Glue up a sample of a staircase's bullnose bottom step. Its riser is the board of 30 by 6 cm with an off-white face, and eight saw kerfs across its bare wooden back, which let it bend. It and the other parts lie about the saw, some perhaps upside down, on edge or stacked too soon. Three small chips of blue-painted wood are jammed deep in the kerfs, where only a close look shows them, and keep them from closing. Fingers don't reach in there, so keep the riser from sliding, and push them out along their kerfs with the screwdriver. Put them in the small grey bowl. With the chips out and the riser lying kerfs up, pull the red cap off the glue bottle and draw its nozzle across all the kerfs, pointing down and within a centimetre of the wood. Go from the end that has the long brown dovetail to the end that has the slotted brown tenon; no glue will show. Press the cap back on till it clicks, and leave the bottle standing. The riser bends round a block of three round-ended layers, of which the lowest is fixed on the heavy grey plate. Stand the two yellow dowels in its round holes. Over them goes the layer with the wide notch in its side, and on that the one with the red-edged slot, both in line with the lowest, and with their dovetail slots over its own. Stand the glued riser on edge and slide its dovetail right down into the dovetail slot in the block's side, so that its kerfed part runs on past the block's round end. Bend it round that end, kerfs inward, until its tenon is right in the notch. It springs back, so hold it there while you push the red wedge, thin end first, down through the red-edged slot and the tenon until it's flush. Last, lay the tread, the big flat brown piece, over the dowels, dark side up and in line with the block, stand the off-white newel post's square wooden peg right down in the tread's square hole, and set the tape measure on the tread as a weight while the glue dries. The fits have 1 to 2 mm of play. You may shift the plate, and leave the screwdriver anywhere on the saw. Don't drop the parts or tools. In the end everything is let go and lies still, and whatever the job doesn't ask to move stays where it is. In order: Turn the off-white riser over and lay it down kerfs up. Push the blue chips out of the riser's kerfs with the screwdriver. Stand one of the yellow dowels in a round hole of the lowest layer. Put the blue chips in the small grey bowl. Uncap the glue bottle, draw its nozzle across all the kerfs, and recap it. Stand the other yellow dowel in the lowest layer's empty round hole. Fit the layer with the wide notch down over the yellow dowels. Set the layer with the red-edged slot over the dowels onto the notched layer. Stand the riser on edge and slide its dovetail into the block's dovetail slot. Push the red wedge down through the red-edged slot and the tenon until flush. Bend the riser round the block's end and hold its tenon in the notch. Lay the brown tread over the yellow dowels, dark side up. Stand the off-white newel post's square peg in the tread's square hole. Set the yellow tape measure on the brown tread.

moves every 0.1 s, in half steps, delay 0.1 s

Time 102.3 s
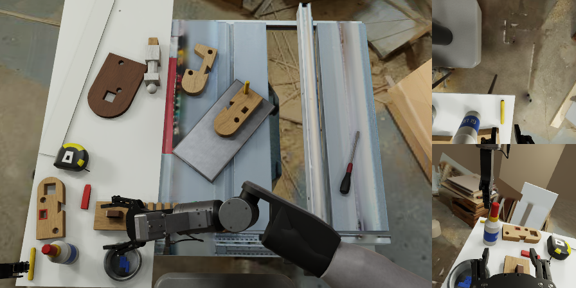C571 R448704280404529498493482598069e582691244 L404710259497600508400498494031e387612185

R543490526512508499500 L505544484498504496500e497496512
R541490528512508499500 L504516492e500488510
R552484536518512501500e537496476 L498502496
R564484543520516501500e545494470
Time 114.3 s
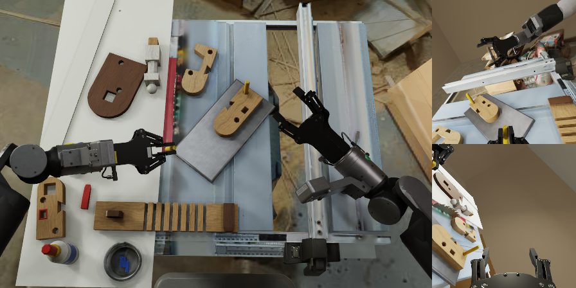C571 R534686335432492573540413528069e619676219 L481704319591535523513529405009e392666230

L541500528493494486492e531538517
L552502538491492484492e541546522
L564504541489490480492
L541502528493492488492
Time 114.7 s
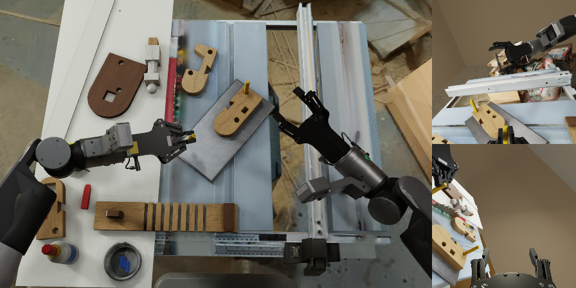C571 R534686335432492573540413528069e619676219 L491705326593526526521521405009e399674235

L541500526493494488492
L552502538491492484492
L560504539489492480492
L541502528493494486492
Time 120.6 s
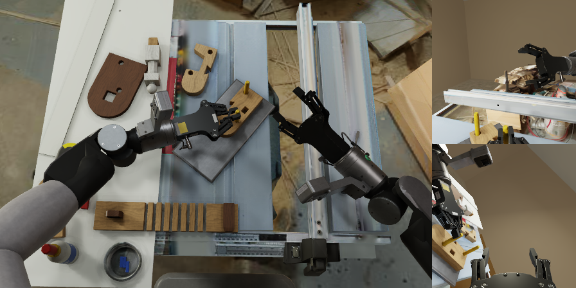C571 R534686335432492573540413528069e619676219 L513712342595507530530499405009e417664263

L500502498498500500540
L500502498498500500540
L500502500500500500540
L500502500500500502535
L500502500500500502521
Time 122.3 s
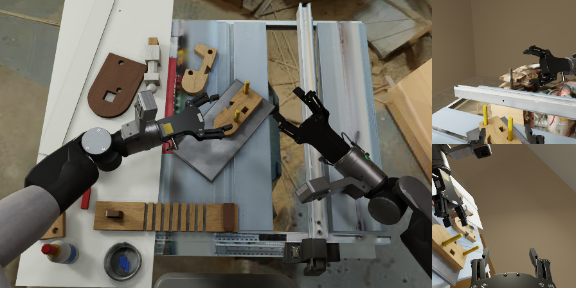C571 R534686335432492573540413528069e619676219 L504710343592510537538498407070e410660260

L484506547488472511500
L490506548489472513500
L488506551491470512500
L490504550490470510500
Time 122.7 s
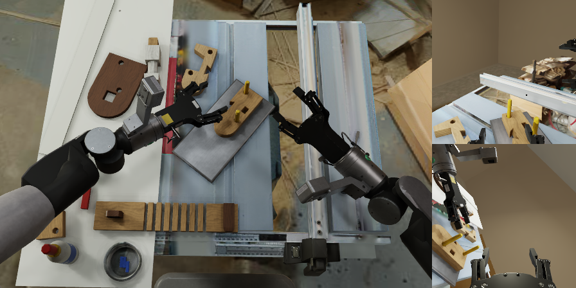C571 R534686335432492573540413528069e619676219 L500712353580522555558494419070e408657260

L492508550490472510500
L494504550490472510500
L492504552490470510500
L494502552490472510500
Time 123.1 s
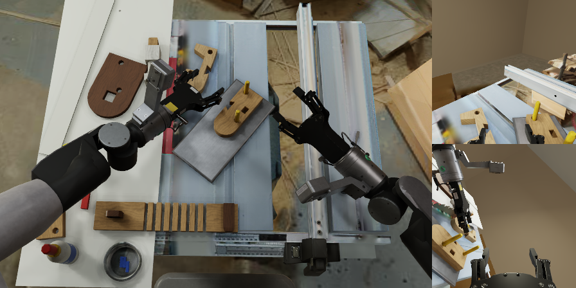C571 R534686335432492573540413528069e619676219 L496715364563533570575494435070e410656262

L494502552490472510500
L497498532494482506500
L499498528496486506500
L492504534494482508500
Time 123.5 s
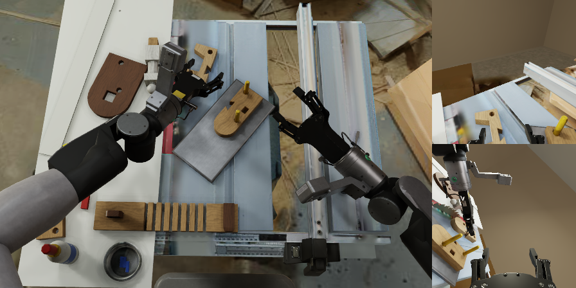C571 R534686335432492573540413528069e619676219 L495717372548541577586496449070e415656266

L498500534494482506500
L501496520496490504500
L499498518498492502500
L495500520498490504500
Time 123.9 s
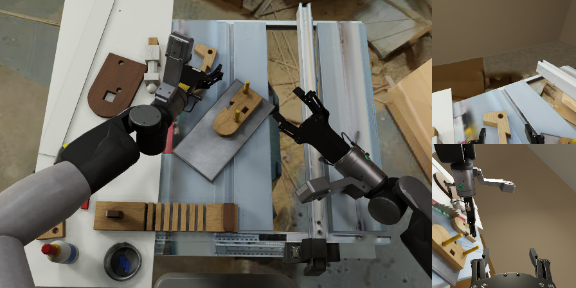C571 R534686335432492573540413528069e619676219 L494718377538546580591498458070e420656269

L497500518496490504500
L501498516498492502500
L499496516498492502500
L499500514498492502500
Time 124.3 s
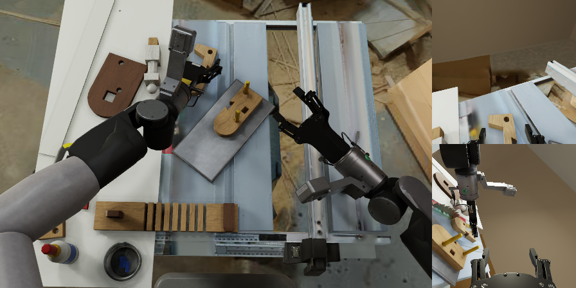C571 R534686335432492573540413528069e619676219 L493718381531548582594499465070e423656270

L497498516498494504500
L499498512
L500494508
L500496502
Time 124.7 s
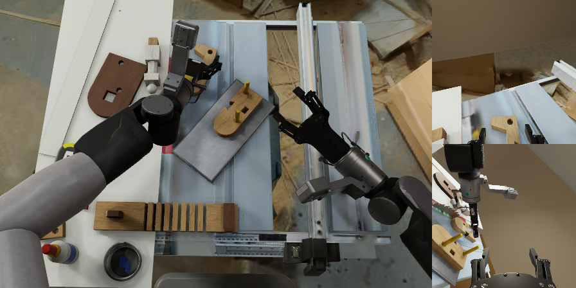C571 R534686335432492573540413528069e619676219 L492719383528550582595500468070e425656272

hold
hold
L500496502
hold
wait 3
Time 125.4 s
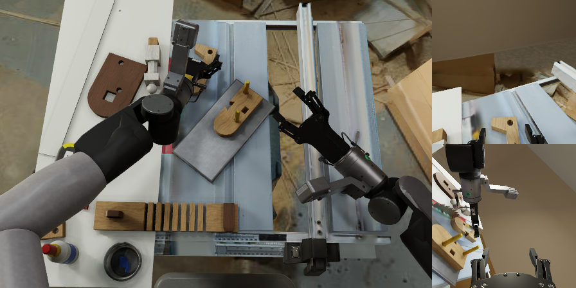C571 R534686335432492573540413528069e619676219 L492718383528550582595500468070e426656272

hold
L505516514
L507526526
L507526520
L505524514
L505522514
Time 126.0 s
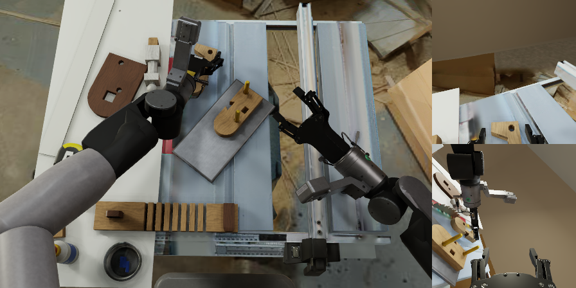C571 R534686335432492573540413528069e619676219 L493721387528550582595500468070e431658273

L505522512
L502516508
L502516506
L504514508
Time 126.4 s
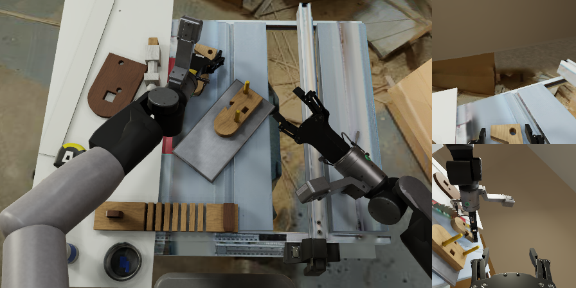C571 R534686335432492573540413528069e619676219 L494724389528550582595500468070e435659274

L504516508
L504514508
L502514506
L502510502
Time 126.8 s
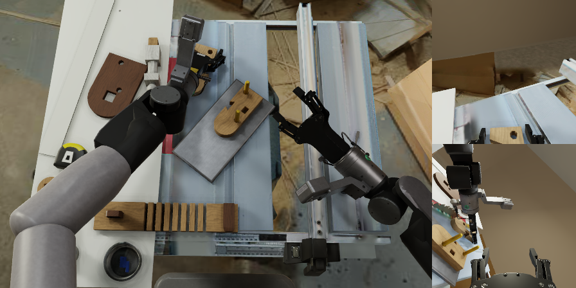C571 R534686335432492573540413528069e619676219 L495726391528550582595500468070e438660274

L502506498
L502504498
L500504498
L500504498
L502504498
L502504498
L500504498
L500504498
L500504498
L500504498
L500504498
L500504498
hold
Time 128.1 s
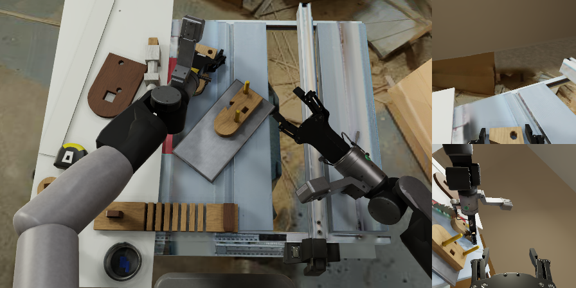C571 R534686335432492573540413528069e619676219 L495727392528550582595500468070e439661274

hold
hold
hold
R489502472508498498500 L500500500500498500460
R476506445516494495500 L500500500500498500460
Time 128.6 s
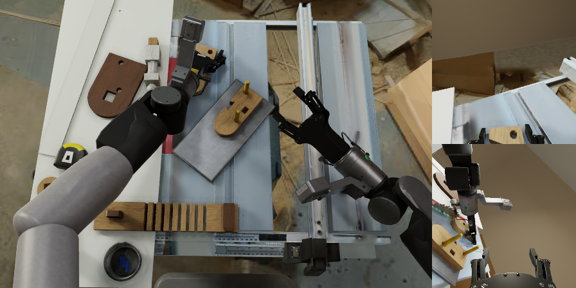C571 R534685335432491572539412527069e619676219 L495727391527550582595500468064e439661274

R476512449510492498500 L502500500500500500460
R476512449510492498500 L504474498500500498460
R473508439516492495500 L506448498498500498460
R476512449510492496500 L504446502500500498460
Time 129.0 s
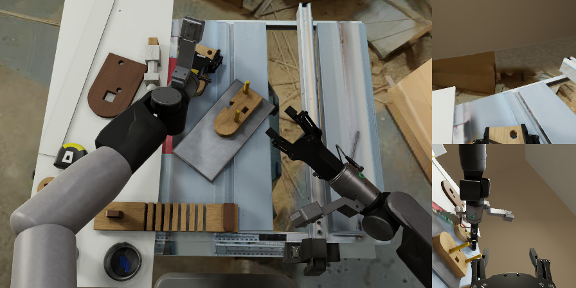C571 R529686325428485568536408518069e620676215 L495725391527551582595500469055e438660274

R478512449510492496500 L513454487495500486490
R473508439516490495500 L521464467487498477490
R476512449510492496500 L515466475491498482490
R491508476 L521468469491500478490
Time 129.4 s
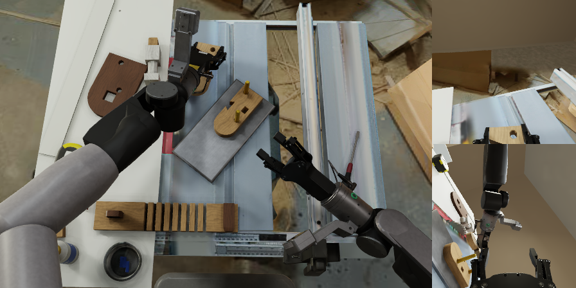C571 R524688314423482562532406511069e620675212 L497718387531552579595489470055e431657273

R498502494e498506490 L526470457485500471490
Re496506492 L528470451483498469490
L528470449483498469490
L530470449481500469490
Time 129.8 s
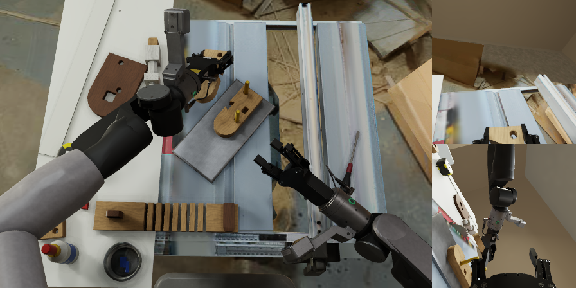C571 R523688312423482561531406511069e620676211 L502712378541553574591467473055e424657271

L526470449481500469490
L526468451483498469490
L528472449483498469490
L530470449482498467490
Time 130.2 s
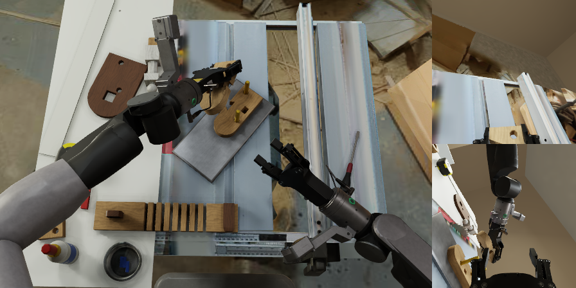C571 R523688312423482561531406511069e620676210 L508707367553553567581444481055e418658267

L528470449483498469490
L526470449483498469490
L528470451483498469490
L528470451483498469490
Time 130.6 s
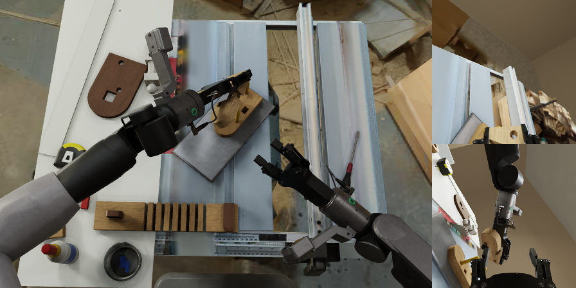C571 R523688312423482561531406511069e620676210 L513701357563548561566425491055e413661262

L528470449482500467490
L515482469491500480490
L511486475491500484490e499534478
L517480469489500480490e503542474
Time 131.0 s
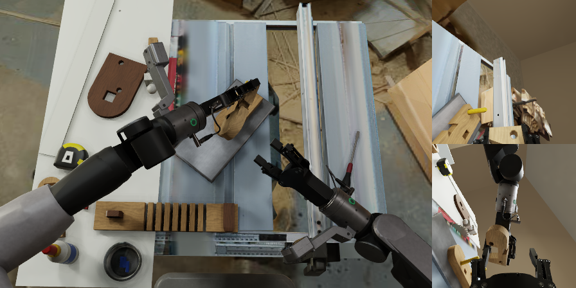C571 R523688312423482561531406511069e620676210 L517697349571542557551414499055e410664259

L521480467489498478490
L513488479493500488490
L509490486496500492490
L509488486494500490490e509532482
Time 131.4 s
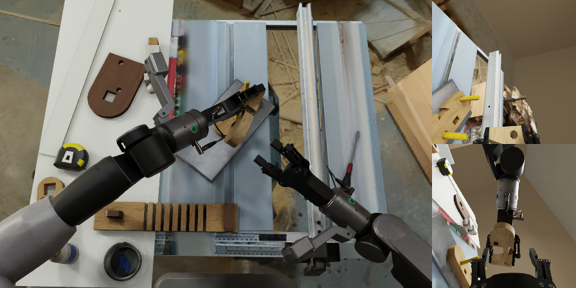C571 R523688312423482561531406511069e620676210 L520694344575537555541409505055e410669255

L511488483493500488490e513538477
L509490486495500488490
L509492486496500492490
L507490488496500492490
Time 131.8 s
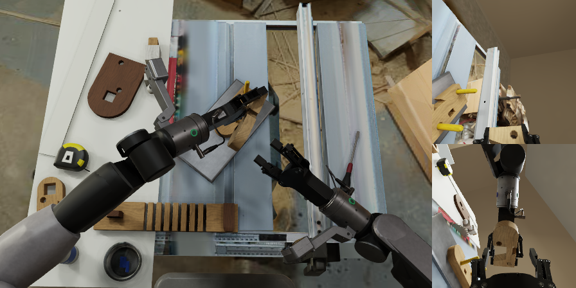C571 R523688312423482561531406511069e620676210 L522693341577534554535407509055e412674251

L507490488496500492490e515532481
L506490490498500494490e519538477
L508492492498500494490
L504496498
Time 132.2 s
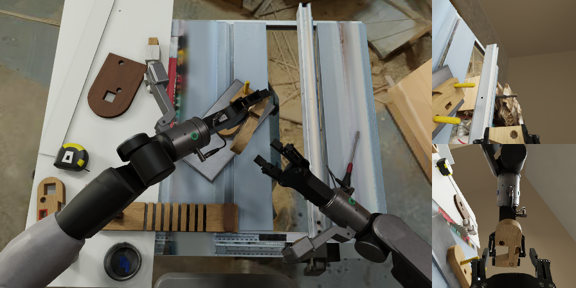C571 R523688312423482561531406511069e620676211 L523692339578533553532406511055e414679249

L502496500
L502496500
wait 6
R485496513498500502500
R473492521
R477490521
